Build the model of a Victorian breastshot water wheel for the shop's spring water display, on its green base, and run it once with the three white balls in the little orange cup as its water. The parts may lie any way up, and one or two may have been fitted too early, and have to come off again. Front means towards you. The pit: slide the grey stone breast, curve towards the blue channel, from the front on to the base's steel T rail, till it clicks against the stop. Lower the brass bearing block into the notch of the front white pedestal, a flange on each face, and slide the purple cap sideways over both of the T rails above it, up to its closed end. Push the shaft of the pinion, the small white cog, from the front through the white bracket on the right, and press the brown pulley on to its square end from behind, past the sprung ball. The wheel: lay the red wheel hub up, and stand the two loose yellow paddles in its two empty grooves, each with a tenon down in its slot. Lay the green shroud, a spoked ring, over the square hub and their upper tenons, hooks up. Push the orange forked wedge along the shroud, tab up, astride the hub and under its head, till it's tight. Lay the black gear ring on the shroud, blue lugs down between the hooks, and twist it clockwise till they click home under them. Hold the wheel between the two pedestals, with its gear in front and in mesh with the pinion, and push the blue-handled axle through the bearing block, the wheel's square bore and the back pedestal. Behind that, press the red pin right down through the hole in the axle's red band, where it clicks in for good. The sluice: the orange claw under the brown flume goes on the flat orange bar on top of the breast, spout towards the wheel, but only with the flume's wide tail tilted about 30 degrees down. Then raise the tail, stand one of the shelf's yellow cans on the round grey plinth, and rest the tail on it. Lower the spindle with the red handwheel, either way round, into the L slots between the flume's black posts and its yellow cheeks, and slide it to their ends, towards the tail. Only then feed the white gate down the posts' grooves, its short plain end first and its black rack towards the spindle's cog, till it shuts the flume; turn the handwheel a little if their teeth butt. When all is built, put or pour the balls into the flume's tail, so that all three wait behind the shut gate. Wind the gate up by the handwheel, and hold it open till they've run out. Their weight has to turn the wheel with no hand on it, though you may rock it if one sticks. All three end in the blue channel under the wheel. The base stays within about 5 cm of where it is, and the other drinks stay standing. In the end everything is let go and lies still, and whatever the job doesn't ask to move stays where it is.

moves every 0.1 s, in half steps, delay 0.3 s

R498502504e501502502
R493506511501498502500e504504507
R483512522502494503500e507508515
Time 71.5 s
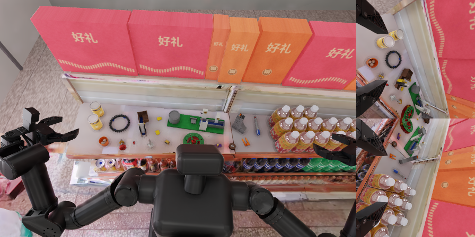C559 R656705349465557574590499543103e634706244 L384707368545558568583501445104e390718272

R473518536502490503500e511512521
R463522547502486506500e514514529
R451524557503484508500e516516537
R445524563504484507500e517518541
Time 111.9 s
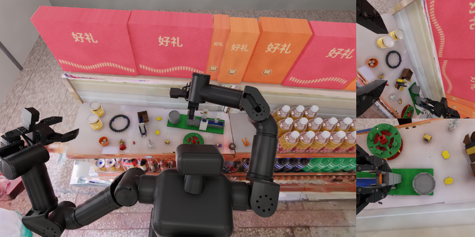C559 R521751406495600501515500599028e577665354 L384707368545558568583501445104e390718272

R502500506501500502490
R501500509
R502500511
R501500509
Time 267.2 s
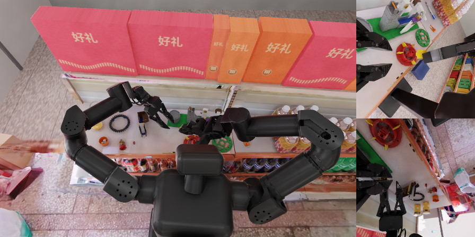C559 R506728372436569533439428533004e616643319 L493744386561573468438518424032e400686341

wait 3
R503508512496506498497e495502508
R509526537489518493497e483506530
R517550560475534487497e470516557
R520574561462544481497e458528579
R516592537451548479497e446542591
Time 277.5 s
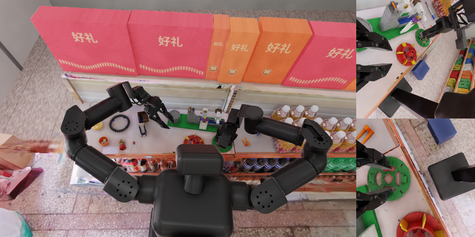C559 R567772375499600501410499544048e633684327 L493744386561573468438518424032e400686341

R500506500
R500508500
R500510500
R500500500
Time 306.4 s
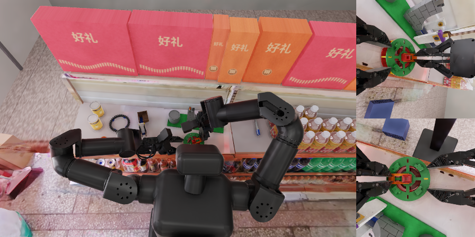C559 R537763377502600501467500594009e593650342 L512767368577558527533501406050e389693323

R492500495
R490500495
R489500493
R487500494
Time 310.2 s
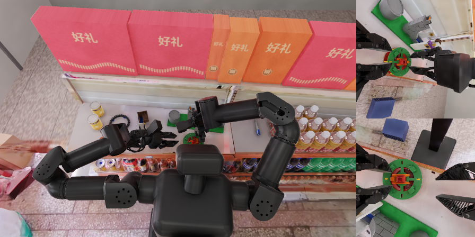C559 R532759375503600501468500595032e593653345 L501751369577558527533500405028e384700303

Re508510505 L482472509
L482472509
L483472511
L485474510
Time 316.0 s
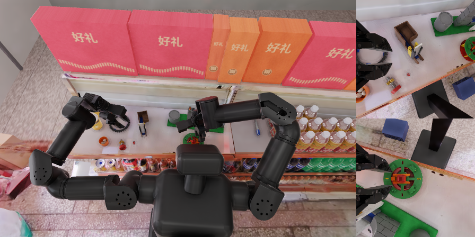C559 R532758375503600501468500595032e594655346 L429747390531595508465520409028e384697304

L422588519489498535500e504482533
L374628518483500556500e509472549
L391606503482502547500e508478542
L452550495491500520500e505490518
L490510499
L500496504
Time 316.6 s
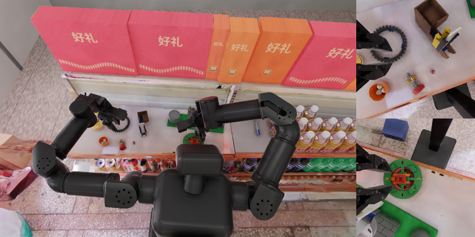C559 R532758375503600501468500595032e594655346 L411763394505600502462504408028e385694309

hold
hold
hold
L501504502
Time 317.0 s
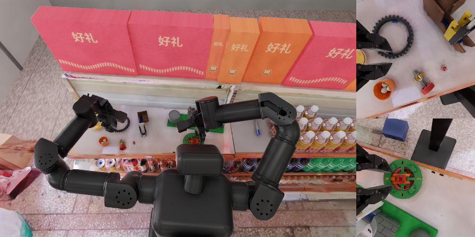C559 R532758375503600501468500595032e594655346 L408767394499600500462500408028e385693311

L501508502
L500510500
L500510500
L500508500
L500508500
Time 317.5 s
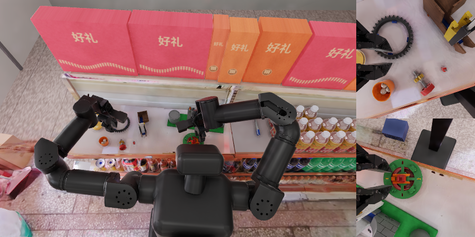C559 R532758375503600501468500595032e594655346 L408768394500600500462500408028e385694311

L498508501
L498508501
L500508500
L500508500
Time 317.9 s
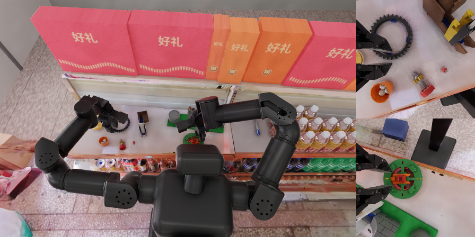C559 R532758375503600501468500595032e594655346 L408769394500600500462500408028e385693312

L500508500498502501500
L498508501
L500508500
L500508500
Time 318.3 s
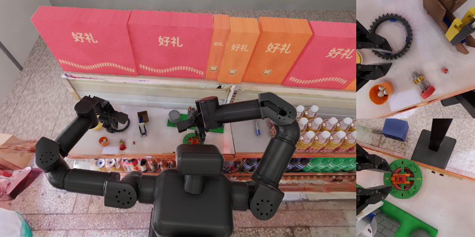C559 R532758375503600501468500595032e594655346 L408771394500600500462500408028e385693312

L500506500
L499504498499500498478
L499502498499500498478
L502502499500500500485
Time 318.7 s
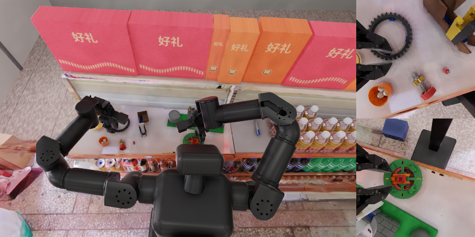C559 R532758375503600501468500595032e594655346 L408772395499600500461500408028e386693313

L503502498500500500492
L502502499499500498493
L499502498499500498493
hold
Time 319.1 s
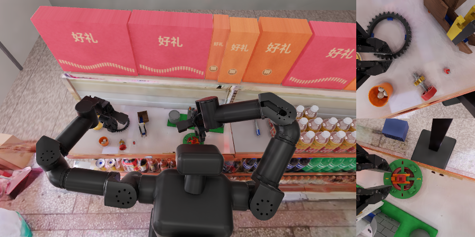C559 R532758375503600501468500595032e594655346 L408772395499600500461500408014e386693313

hold
hold
hold
hold
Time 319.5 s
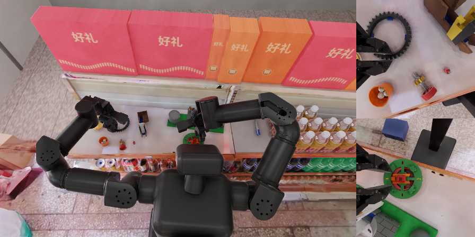C559 R532758375503600501468500595032e594655346 L408772395499600500461500408014e386693313

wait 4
L502480499
L502458499
L502462506
L503482508
L502494503
L500494504
L500494504
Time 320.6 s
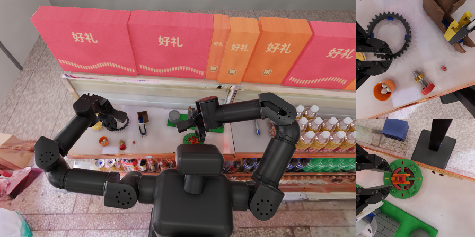C559 R532758375503600501468500595032e594655346 L408767394500600499461499408014e385693313

L500494504
L500494504
L500494504
L500494504
L499496503
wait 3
R492498498497500507500e512506500
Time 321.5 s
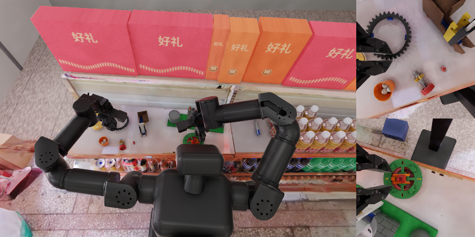C559 R532758375503600501468500595032e595656346 L408767394500600499461499408014e385693312

R476496492488500522500e539526499
R460488490479502542500e575552495
R459476495475504554500e603576483
R478466502475504561500e615592468
R505460511479506561500e616596448
R538464519485508555500e607590433
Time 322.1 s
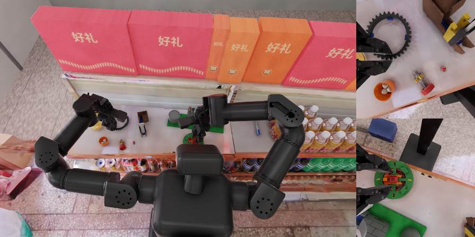C559 R526756373483598491467503594032e605663344 L408767394500600500461500408014e385693312

R557472519490508544500e587576428
R563484514496508531500e564558433
R545492507499506517500e538534455
R518498503500504507500e514514481
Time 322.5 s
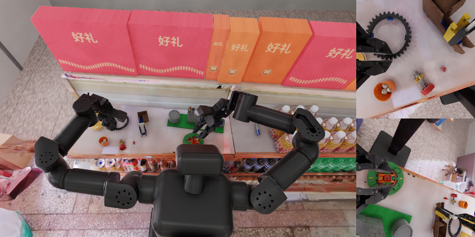C559 R528748375445581479467502594032e626680335 L408767394500600500461500408014e385693312

R504498502
hold
hold
hold
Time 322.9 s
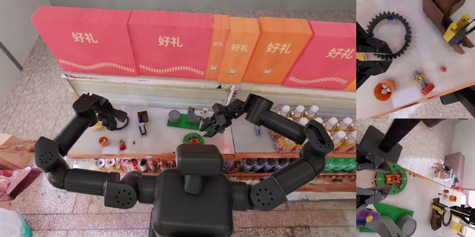C559 R535747376436574480470500596032e634687326 L408767394500600500461500408014e385693312

L522470493
L542440488
L556424491
L557426490
L557426490
L557424490
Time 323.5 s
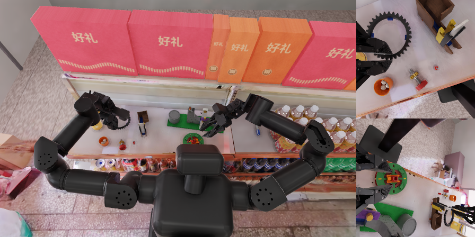C559 R535747376436574480471500596032e634687326 L413759392499600499462499408014e385692312

L557424490
L556424488
L533454493
L512484500
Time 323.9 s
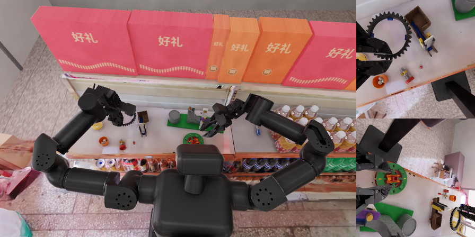C559 R535747376436574480471500596032e634687326 L424744390500600499462499408014e386689313

hold
hold
hold
hold
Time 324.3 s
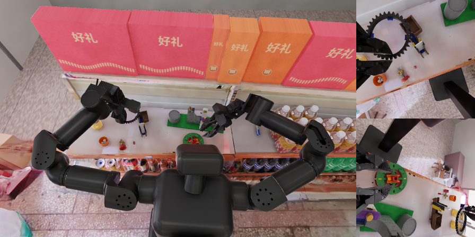C559 R535747376436574480471500596032e634687326 L429737389500600500461500408014e387685315

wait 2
L538498504504510502490e508482516
L620500502509532504490e526444545
L672510484511550507490e542416563
L634516470508542509490e542426552
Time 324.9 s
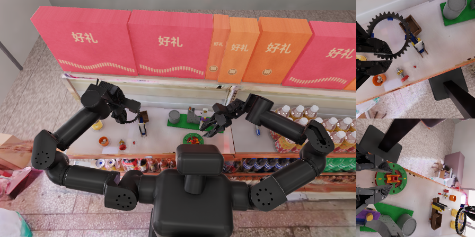C559 R535747376436574480471500596032e634687326 L431737389500600500460500408014e387684316

L557510478503520505490e521464522
L511502495
hold
hold
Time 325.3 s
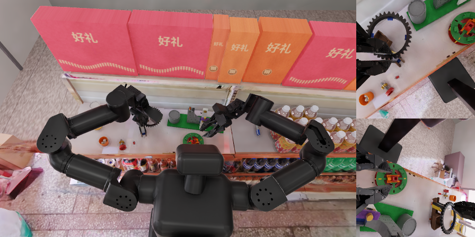C559 R535747376436574480471500596032e634687326 L457739386498600507438504421014e393672325

hold
L512502500500504500490e507494507
L543508501502510499490e520478525
L584520499502520499490e544460548
L620534484502528499490e567450569
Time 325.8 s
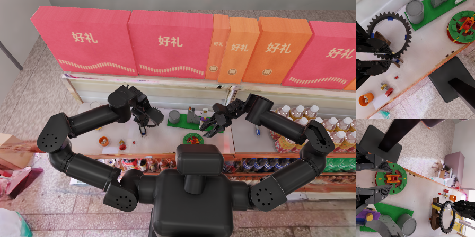C559 R535747376436574480471500596032e634687326 L458739386498600507437504422014e395670326

L641548465499534498490e588450579
L649560444496536498490e603458584
L644566428493534497490e610468580
L626564418491532496490e605482569
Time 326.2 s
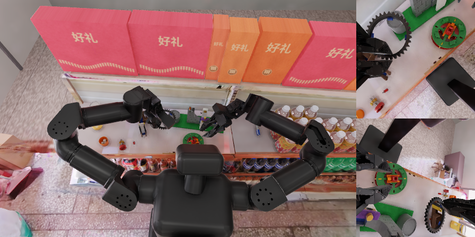C559 R535747376436574480471500596032e634687326 L478743385502600509427508432014e404663335

L597554425492526498490e587492552
L557536448494516499490e555498531
L522516474497506499490e522500512
L505504492
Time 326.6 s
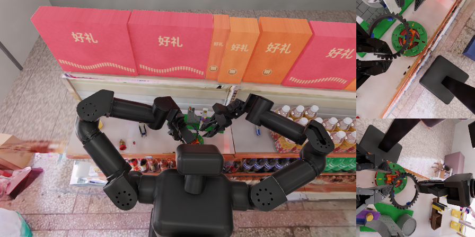C559 R535747376436574480471500596032e634687326 L506755371508600504414509449014e423657349

hold
hold
hold
L501504497
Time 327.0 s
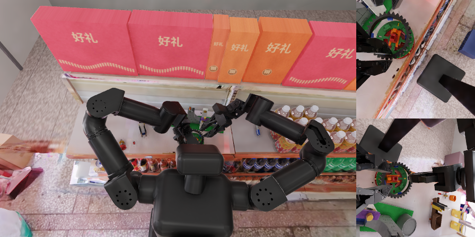C559 R535747376436574480471500596032e634687326 L511758367508600502412508453014e429657352

L499506498500504500490
L499506498
L498506501503504501490
L499506503
L498508501
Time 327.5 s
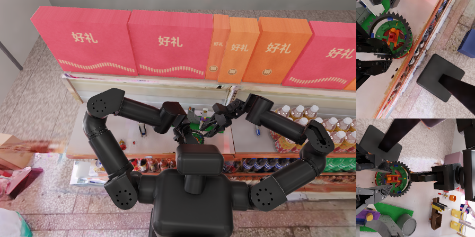C559 R535747376436574480471500596032e634687326 L511759366509600501412508454014e429657353

L498508501502504499490
L498506501
L498506501
L499506503503502501490
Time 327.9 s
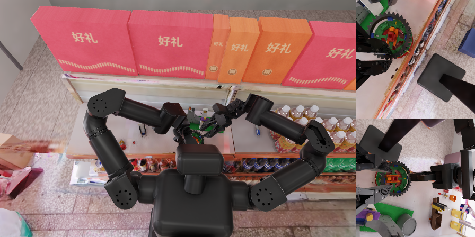C559 R535747376436574480471500596032e634687326 L511760366509600502411509456014e429657353

L499506503
L499506503
L499508503
L499508503
